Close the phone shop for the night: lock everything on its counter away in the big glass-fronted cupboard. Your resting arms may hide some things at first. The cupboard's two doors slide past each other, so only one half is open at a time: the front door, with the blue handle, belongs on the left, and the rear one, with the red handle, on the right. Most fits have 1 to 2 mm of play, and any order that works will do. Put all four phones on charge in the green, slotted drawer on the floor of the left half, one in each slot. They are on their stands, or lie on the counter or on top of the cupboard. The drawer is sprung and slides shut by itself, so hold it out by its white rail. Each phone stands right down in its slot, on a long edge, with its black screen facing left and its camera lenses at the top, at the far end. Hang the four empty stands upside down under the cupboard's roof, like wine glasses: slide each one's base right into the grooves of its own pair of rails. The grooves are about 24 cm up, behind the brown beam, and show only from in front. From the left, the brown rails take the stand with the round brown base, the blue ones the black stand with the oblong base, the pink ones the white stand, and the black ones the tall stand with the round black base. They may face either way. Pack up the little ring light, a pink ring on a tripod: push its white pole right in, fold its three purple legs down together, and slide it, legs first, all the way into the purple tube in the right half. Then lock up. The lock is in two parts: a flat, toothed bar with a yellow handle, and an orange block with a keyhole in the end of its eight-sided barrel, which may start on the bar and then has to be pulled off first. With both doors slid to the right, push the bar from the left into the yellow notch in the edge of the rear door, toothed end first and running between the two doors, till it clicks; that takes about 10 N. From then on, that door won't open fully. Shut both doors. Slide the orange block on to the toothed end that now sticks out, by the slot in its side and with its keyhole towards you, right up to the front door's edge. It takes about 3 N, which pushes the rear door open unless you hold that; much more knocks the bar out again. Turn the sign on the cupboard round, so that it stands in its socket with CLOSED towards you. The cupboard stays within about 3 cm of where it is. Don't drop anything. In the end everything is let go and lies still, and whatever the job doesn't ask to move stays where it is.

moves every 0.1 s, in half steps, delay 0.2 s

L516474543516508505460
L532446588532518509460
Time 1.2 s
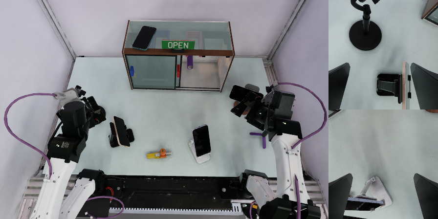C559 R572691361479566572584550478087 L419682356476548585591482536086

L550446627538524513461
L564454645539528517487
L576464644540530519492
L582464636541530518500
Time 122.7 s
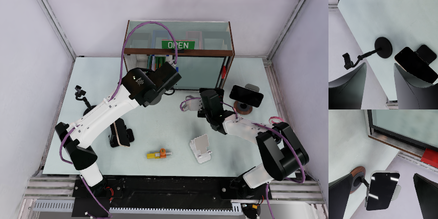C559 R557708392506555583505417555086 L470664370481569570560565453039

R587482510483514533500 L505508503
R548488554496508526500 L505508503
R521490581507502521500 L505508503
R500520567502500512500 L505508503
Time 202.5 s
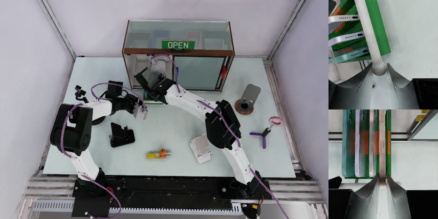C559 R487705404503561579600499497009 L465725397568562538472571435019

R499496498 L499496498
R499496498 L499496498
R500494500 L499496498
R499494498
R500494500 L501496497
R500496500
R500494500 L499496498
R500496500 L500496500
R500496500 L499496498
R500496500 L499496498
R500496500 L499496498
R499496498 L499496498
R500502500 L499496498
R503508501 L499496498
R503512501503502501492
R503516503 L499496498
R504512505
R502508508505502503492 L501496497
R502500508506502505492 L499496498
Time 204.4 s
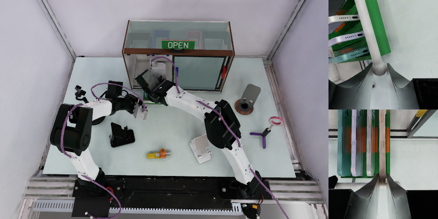C559 R488708403504562579600498497009 L465725397568562538472571435019

R502494508506502505492 L499496498
R502488508505502503492 L499496498
R500484506 L499496498
R500484506 L499496498
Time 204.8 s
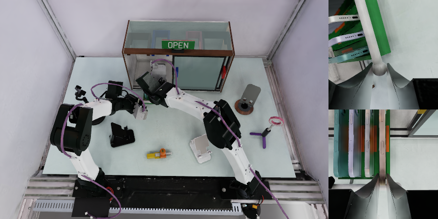C559 R488711403504561579600498497009 L465725397568562538472571435019

R502484506 L501496497
R500484506 L499496498
R500484506 L499496498
R501484504 L499496498
R501486504 L499496498
R501486504 L499496498
R501488504
R501494502 L501496497
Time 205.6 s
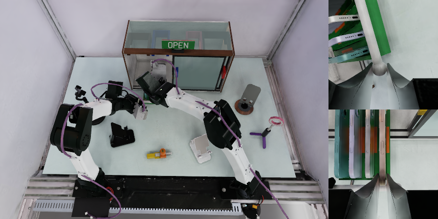C559 R488710404503561579600499497009 L465725397568562538472571435019

L501496497
L499496498
hold
L500496500
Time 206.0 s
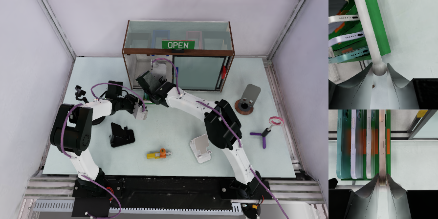C559 R488709404503560580600500496009 L465725397568562538472571435019

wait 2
L501496497
R501498502 L501496497
R503496503498502501492
R503498503 L500496500
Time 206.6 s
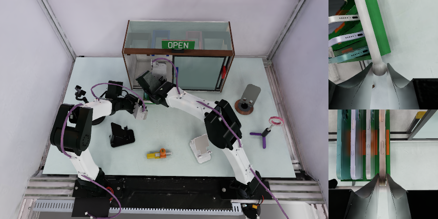C559 R488708404503559580600500496009 L465725397568562538472571435019

R504502501
R506510498
R507516496495500497492 L502496499
R506518494 L500496500
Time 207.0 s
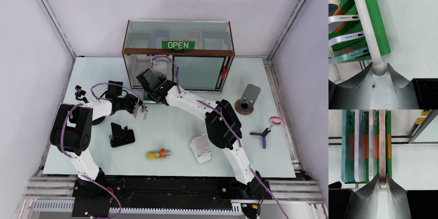C559 R487706405503558581600502496009 L465725397568562538472571435019

R505516494 L501496497
R505516494 L499496498
R505516494
R503516495 L499496498
R503514495
R501514496
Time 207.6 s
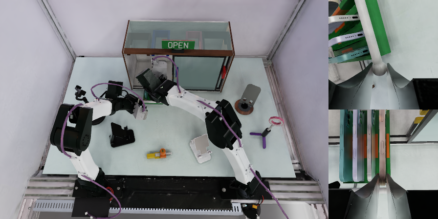C559 R488706405503559581600501495009 L465725397568562538472571435019

R501514496
R501514496 L500496500
R501512496
R499510498 L500496500
R499506498
R497504499
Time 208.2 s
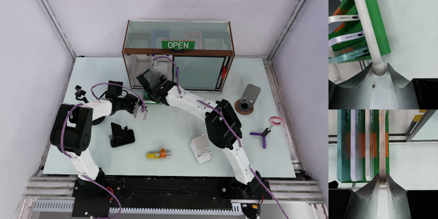C559 R488707405504559580600500495009 L465725397568562538472571435019

R497504499 L499496498
L499496498
L499496498
L502496499
L499496498
L499496498
R498504501 L500496500
R498510501 L500496500
R498514501
R497516499 L501496497
R494516500 L499496498
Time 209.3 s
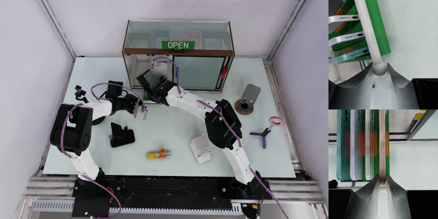C559 R488708404504560580600500496009 L465725397568562538472571435019

R492514502501498502492 L499496498
R490516503
R490522503 L501496497
R492520502
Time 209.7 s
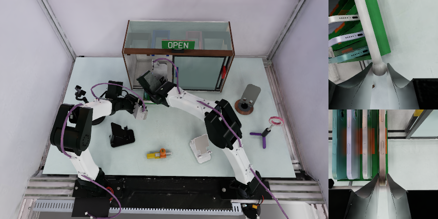C559 R489710404504561579600499496009 L465725397568562538472571435019

R494526502 L499496498
R496528501
R496526501
R497528503 L499496498
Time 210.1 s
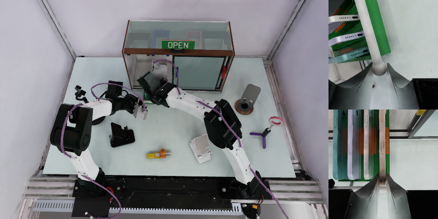C559 R488711404503561579600501496009 L465725397568562538472571435019

R496532501
R498532501
R497534499 L499496498
R499538498 L499496498
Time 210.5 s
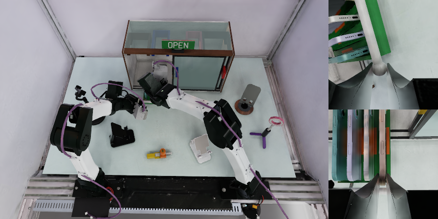C559 R488712404502560580600502496009 L465725397568562538472571435019

R499538496 L500496500
R499542496
R498544494496500495492 L499496498
R498544494496500495492 L499496498
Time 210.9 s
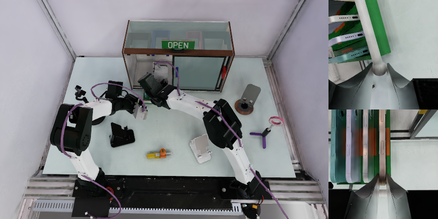C559 R488714405502559581600503496009 L465725397568562538472571435019

R498542494496500495492
R499536496496500495492 L499496498
R499530496496500495492 L499496498
R499528496496500495492 L501496497
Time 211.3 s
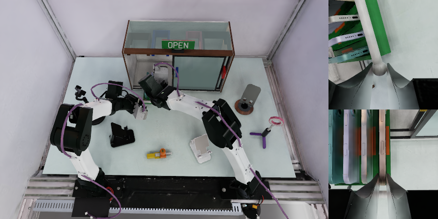C559 R488715405502559581600503495009 L465725397568562538472571435019

R500528494496500495492
R501524496 L499496498
R503516497 L499496498
R503512497
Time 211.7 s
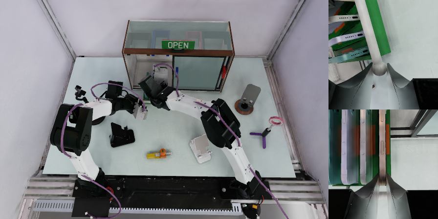C559 R488717405503560580600502495009 L465725397568562538472571435019

R503512497
R503512497 L499496498
R503510497
R503510497 L499496498
R503510497 L500496500
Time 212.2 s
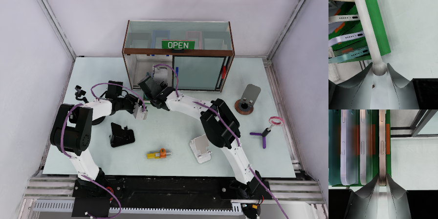C559 R488718405503559580600502495009 L465725397568562538472571435019

R503510497 L499496498
R503508497
R503508495
R503508495
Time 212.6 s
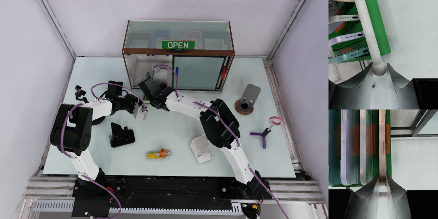C559 R488718405503559581600501495009 L465725397568562538472571435019

R501508496
R501508496 L499496498
R500500500500500500492 L499496498
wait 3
R500500500500500500514
R500500500500500500507
R500500500500500500506
R495486504 L499496498
R492474507506500506500 L500496500
R492472507507500508500
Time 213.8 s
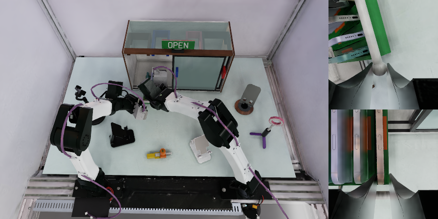C559 R489722404506561579600498495016 L465725397568562538472571435019

R492474507507500508500 L499496498
R492474507506500506500
R492474507506500506500 L499496498
R494476506506500506500 L499496498
R495476506506500505500 L500496500
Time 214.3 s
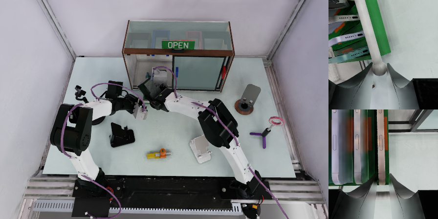C559 R489722404505561579600498495016 L465725397568562538472571435019

R496468499504500505500
R498462494 L500496500
R501458489 L499496498
R502460487
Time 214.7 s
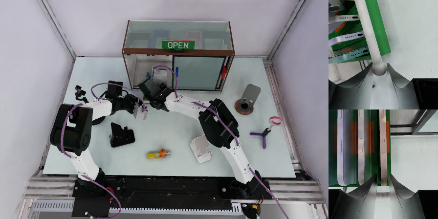C559 R488719405504560580600501495016 L465725397568562538472571435019

R502456480
R500450475 L499496498
R499428475 L500496500
R497406478
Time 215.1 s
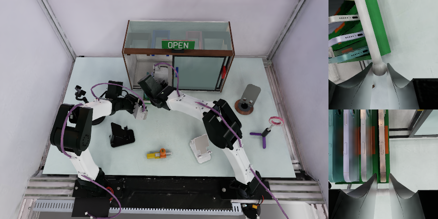C559 R489714404503559581600502494016 L465725397568562538472571435019

R500390492 L500496521499492504490
R506390505 L501496544503484510490
R510422505498502494500 L500496548504484511490
R515466500495502489500 L502496573505476517490
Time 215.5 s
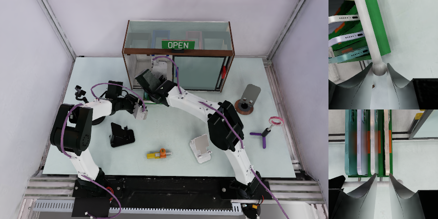C559 R487701403501558581600505495016 L465725397568562538472571435019

R516512491491500484500 L501496596511472522490
R516528491491500484500 L502496615514468525490
R511526496492500488500 L497496625519464528490
R510524499495500489500 L498496626520462529490
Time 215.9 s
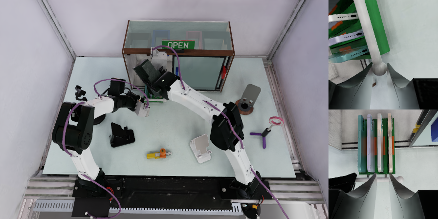C559 R486690403500557582600507495016 L465725402562567541472568432019

R508524498495500489500 L495496625522462531490
R506522500495500489500 L496494602520468525490
R504518501495500491500 L496496594520470523490
R503516503498500492500 L495496585519472521490
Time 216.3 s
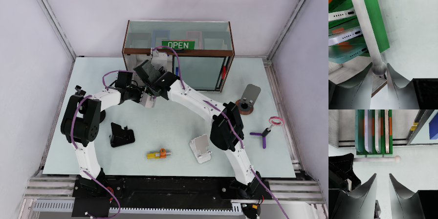C559 R487691402501558581600505495016 L465725414550571549472567431019

R503510503 L496494587519474521490
R503504503 L497496578519476519490
L497496570518478517490
L498496566517480515490
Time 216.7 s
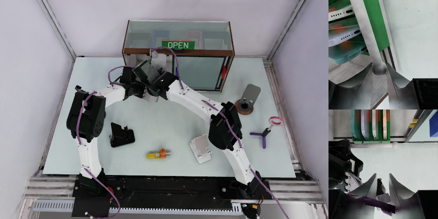C559 R487693402503560580600501496016 L465725421542573554473567431019

L498496561517480515490
L498496561517480515490
L498496559517480515490
L498496559517480515490
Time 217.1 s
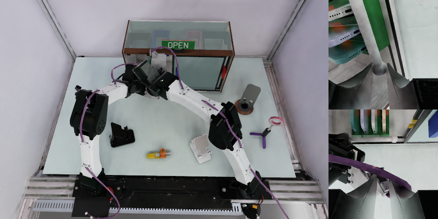C559 R488693402503560580600501496016 L465725425537573557473567431019

L498496555517482515490
L498496549515482514490
L497496543514484512490
L498496540514486510490
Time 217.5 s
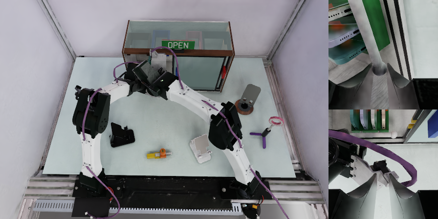C559 R488693402503559580600500495016 L465725428534573559473567431019

L497496539514486510490
L497496539514486510490
L498496534514488510490
L497496524513490507490
